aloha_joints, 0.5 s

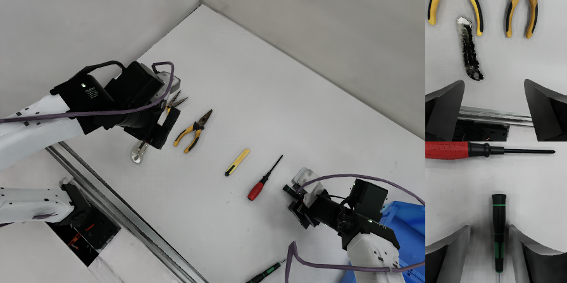R joints 14 117 74 -28 -46 -69, 388 -110 20, 7 75 -65, 100 -3 7, 51. L joints -10 75 63 -55 -8 -16, 268 275 138, 40 7 -91, 15 -99 -1, 78. Camera 155 -24 759, 28 24 -93, 63 -77 -1
[-0.176, 1.308, 1.093, -0.965, -0.140, -0.276, 0.88, 0.236, 2.039, 1.295, -0.492, -0.796, -1.203, 0.57]

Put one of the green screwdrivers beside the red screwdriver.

[-0.176, 1.308, 1.093, -0.965, -0.140, -0.276, 0.87, 0.237, 2.027, 1.285, -0.470, -0.797, -1.203, 0.58]
